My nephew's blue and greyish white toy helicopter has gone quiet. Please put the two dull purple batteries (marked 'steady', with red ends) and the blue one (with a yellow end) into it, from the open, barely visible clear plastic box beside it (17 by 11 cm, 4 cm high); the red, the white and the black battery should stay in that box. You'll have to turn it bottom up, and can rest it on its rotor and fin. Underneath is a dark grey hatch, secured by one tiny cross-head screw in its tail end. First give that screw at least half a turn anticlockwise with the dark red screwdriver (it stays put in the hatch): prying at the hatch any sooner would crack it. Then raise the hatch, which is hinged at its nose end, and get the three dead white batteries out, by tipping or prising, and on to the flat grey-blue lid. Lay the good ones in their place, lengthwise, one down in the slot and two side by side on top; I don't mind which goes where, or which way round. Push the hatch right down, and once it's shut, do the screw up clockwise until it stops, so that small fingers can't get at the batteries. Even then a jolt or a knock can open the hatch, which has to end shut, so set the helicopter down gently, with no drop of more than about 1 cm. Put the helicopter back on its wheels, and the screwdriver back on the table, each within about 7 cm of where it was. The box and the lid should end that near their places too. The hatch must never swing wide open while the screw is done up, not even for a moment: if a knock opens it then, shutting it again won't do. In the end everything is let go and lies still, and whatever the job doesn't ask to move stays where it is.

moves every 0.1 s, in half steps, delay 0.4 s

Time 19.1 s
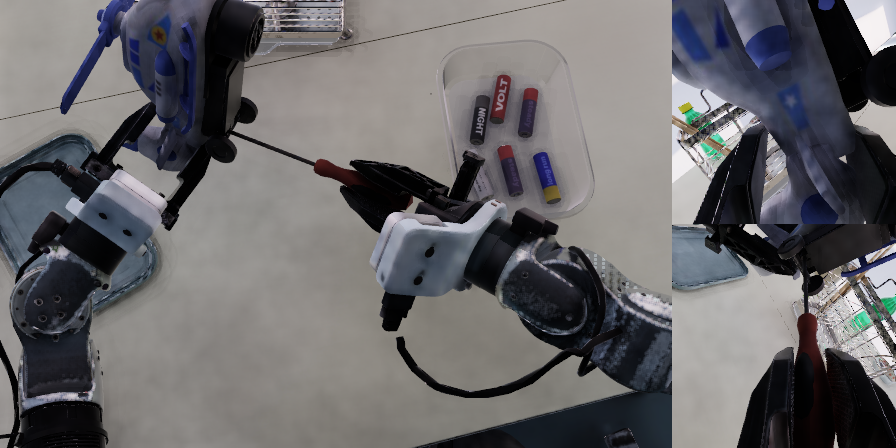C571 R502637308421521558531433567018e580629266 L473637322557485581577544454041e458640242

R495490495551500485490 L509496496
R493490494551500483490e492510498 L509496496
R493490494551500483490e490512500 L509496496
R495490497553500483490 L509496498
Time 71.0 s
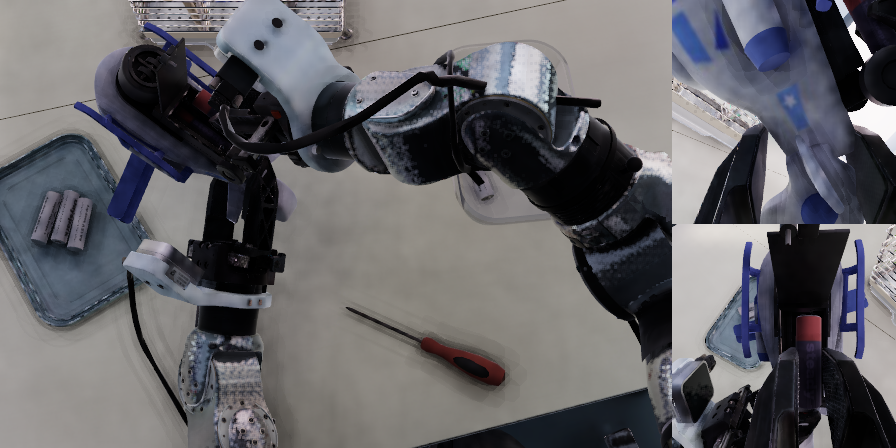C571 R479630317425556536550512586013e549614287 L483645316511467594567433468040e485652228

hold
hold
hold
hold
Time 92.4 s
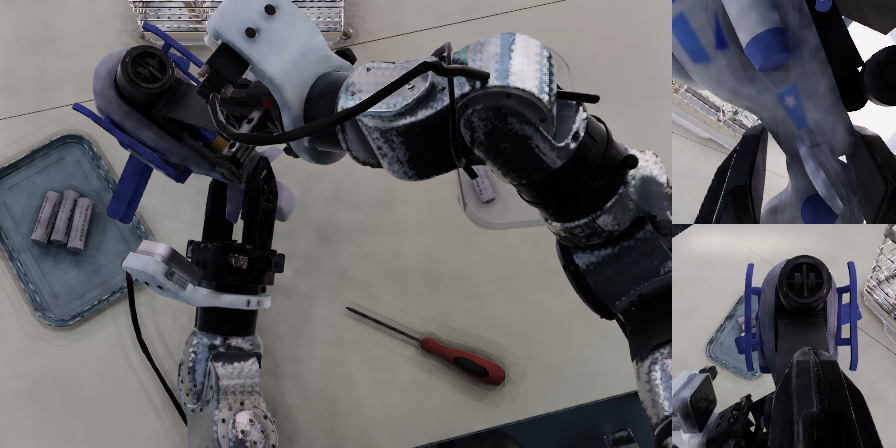C571 R478627317425554538551511585000e547614286 L483644316511466593567433468040e485652228

R503524495
R503518497
R502518498
R500520498
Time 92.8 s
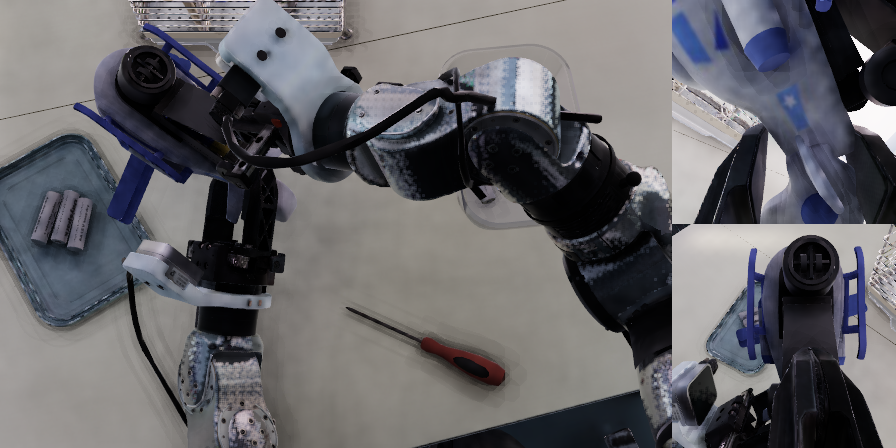C571 R479629316425553538551511585000e548618286 L483645316511467594567433468040e485652228

R500524498
R500518498
R500512498
R500508498
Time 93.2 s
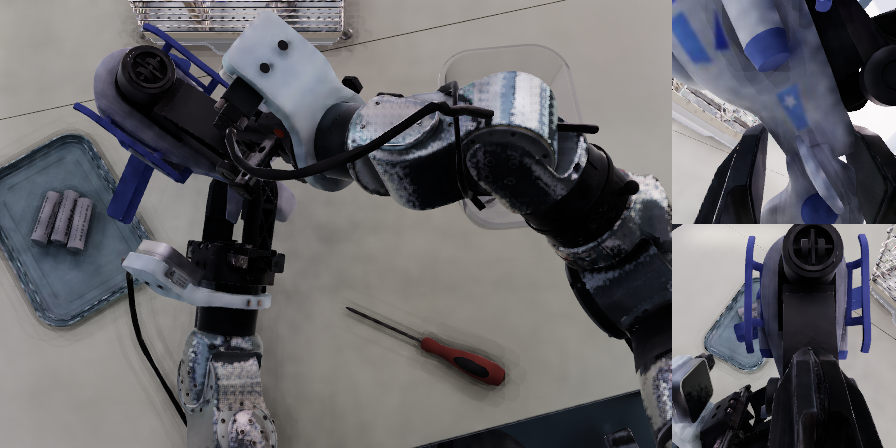C571 R479632316424553538551511585000e549619285 L483645316511467594567433468040e485652228

R500506498
R500506498
R502506498
R500506498
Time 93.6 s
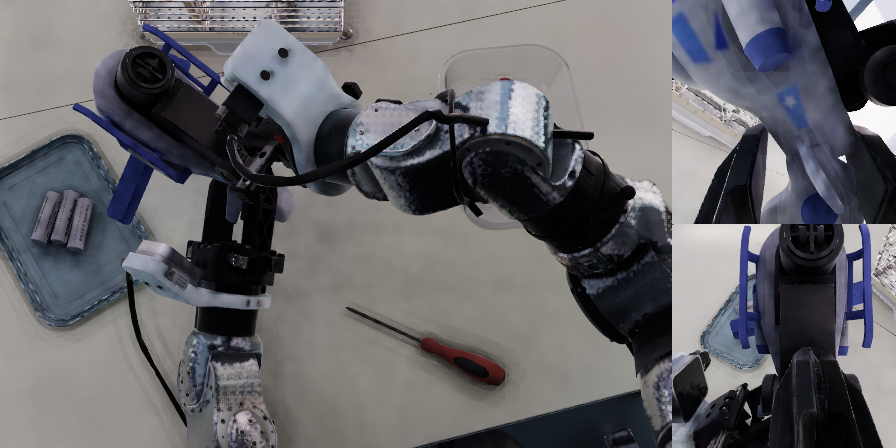C571 R479634316425553539551511585000e550620285 L483645316511467594567433468040e485652228

R502506498
R500504498
R500504498
R500504498
hold
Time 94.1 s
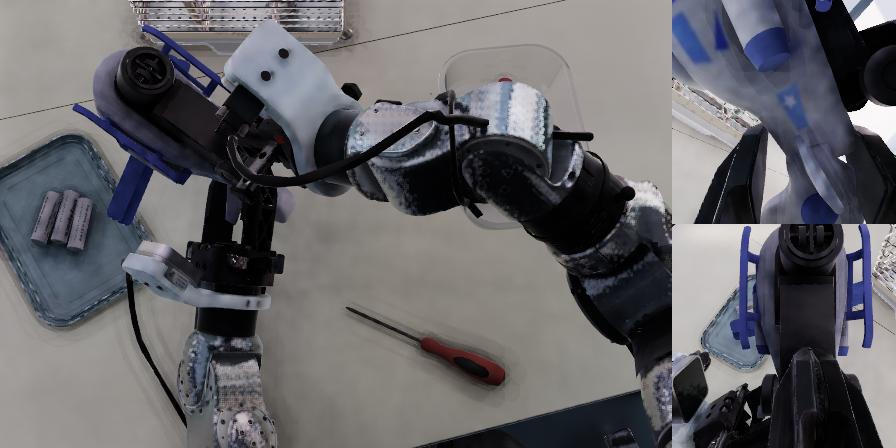C571 R479634316424553538551511585000e550620284 L483645316511467594567433469040e485652228

R500504498
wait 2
R518480492
R537458484
R560464481502498502500
R570476483504498509500 L500504502
R569494485506498508500 L500506502
R562496479508494510500 L500506502
R562498479510494510500e580512465 L500504502
R563500484512496511500e581510459
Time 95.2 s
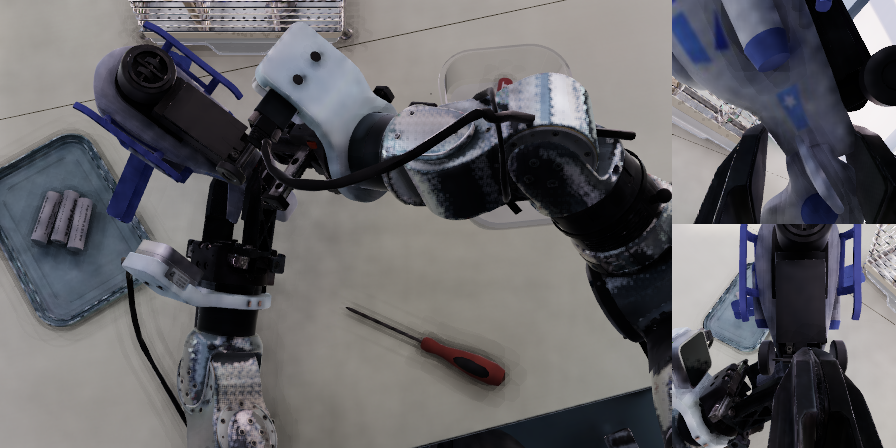C571 R487633313426556538551510585000e554621284 L483644315512466593567433467040e485652228

R555502476514498511500
R549506466514496511500
R544508467514498511500
R541508464514498509500
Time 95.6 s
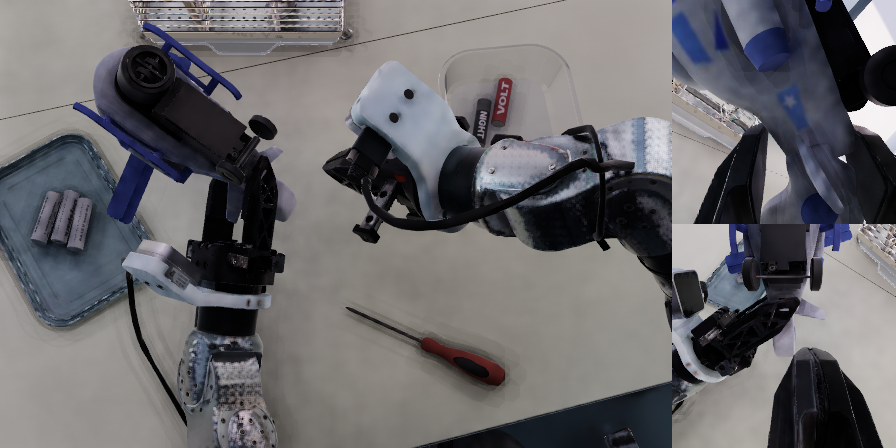C571 R500637309425555536549510587000e568625278 L483645316511466594567433468040e485652228

R536510459514498509500
R532512458516498510500
R530512458516498510500 L498498502504502511490
R532514458519496508500 L495496503505502522490
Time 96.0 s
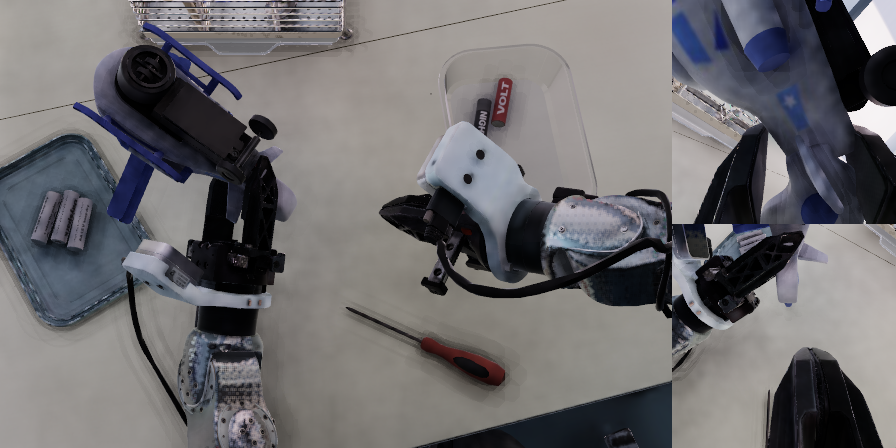C571 R510643301423552536547510588000e580628267 L483645316511467594567433468040e485652228

R532514458517496506500 L493494503508502528490
R534520461519496506514 L489492502507502530490
R534524461517496506513 L489492504509502533490
R535528463517496506510e512472429 L491492504507502530490
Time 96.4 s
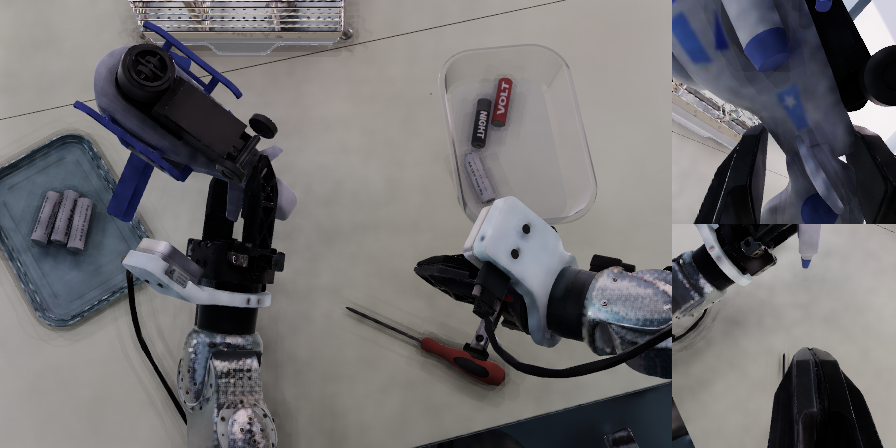C571 R517649292421549536546510588000e588629251 L483644316512466593568435467040e484652229

R536538469513494505530 L491494504507500530490
R536542469511494505530 L489494504507500530490
R533544473509496504518 L487494503508500528490
R524532477508496502500 L489494502507500522490
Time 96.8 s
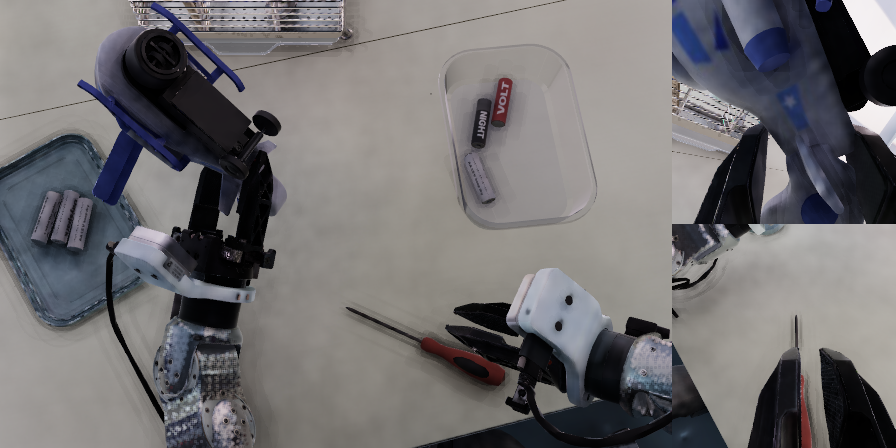C571 R524656284420545538546506589012e592626235 L482643317521465591577449463040e481651230

R511514486506496501500 L487494503508500527490
R504502491 L485490505510502535490
R501498494 L480488506511502543490
R501500494 L480488506512500546490
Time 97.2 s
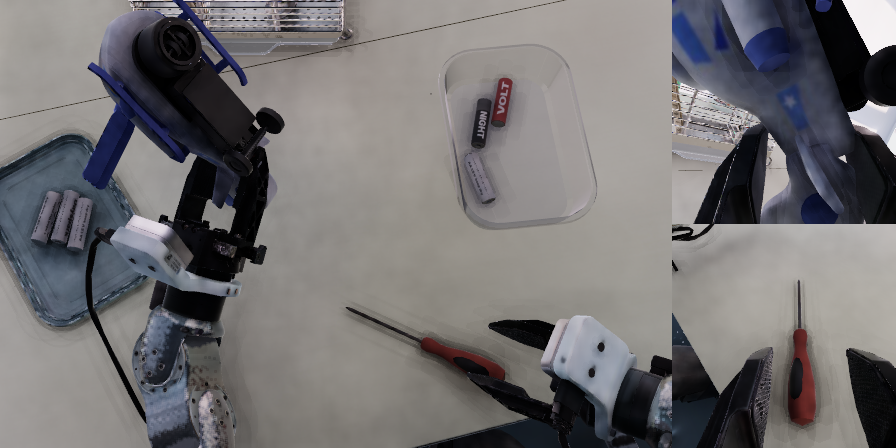C571 R530663279418542540545503589041e592624227 L481642318528465590584463460040e477651232

R499500494 L480488506512500546490
R499498494 L480488508513500544490
R499498494 L478488507513500544490
L478488507513500544490
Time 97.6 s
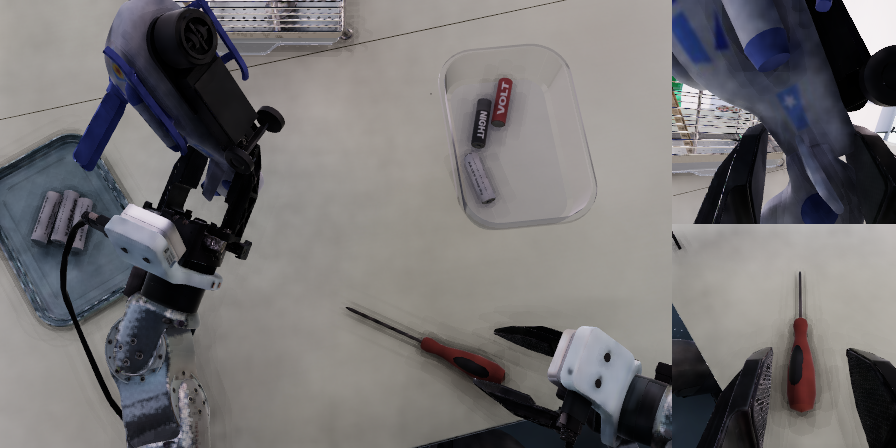C571 R531665279418541539544501590041e592624226 L480641319537467587588483456040e473650235

L481492504510500529490
L483490504510500529490
L480488506511500533490
L480488506510498527490
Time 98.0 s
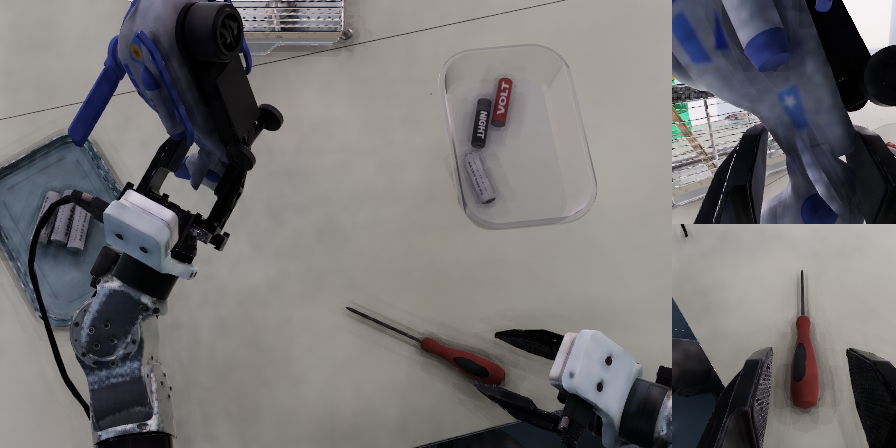C571 R531665278418541539544501590041e592624226 L479640320548473584588510453040e468647238

L480488506510498529490
L478486507511498531490
L478486507510498527490
L483490504507496514490
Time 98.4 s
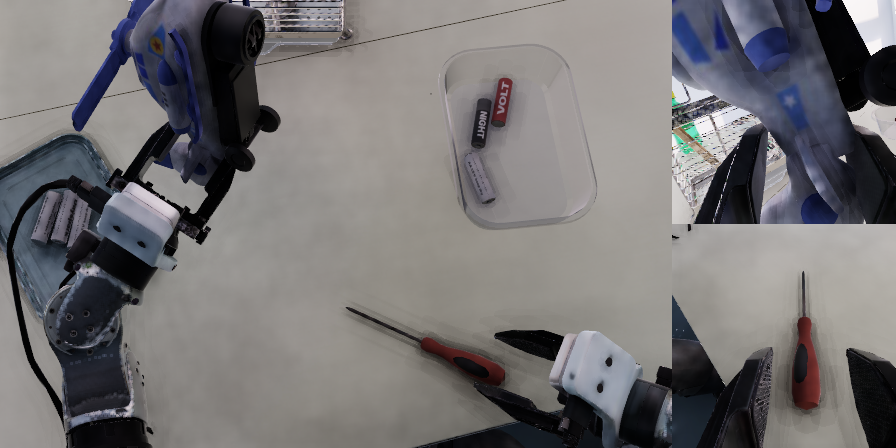C571 R531664278417541539543501590041e592624226 L478639320555479581583529451040e464645240

L483492502503494503490
L483488502504494501490
L481488502504494499490
L481490502502494498490
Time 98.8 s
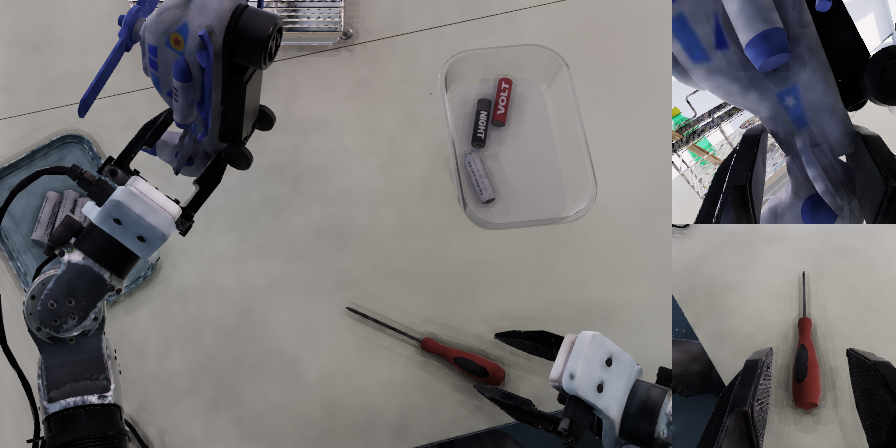C571 R531664278417541539543501590041e592624226 L477638321559485579576543451040e462643242

L483492502502494498490
L489492502
L494496501
hold
